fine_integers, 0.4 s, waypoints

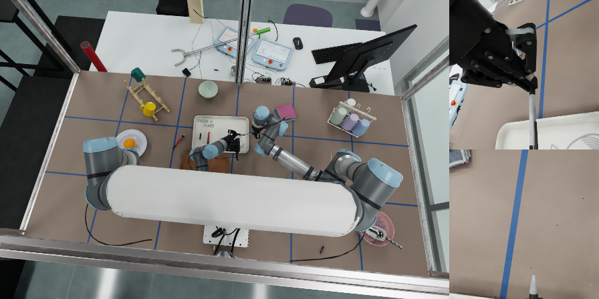R 552 -142 100, 5 1 -100, -99 -15 -5, 10. L 510 -28 122, 61 -49 -63, -76 -13 -64, 28. Camera -146 8 1650, 35 2 -94, 8 -100 1
55210,-14235,9965,-23556,20252,-489,967,50950,-2809,12154,-18653,19909,-12893,2772

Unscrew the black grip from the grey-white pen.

55223,-14223,9987,-23573,20243,-490,24,53100,-9327,10931,-18643,19899,-12892,2746
